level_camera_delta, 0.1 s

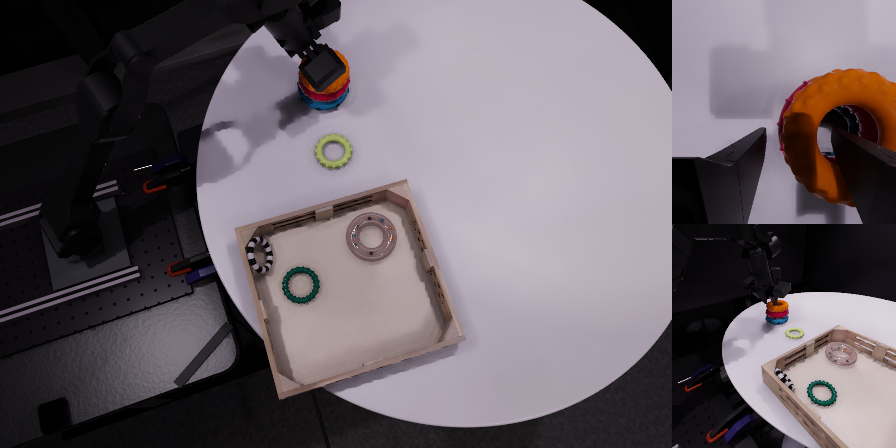R -40 826 571, 27 94 20, 58 1 -81, 44. Camera 899, 0 95 30, 100 0 0

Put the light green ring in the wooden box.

R496472493504501495501
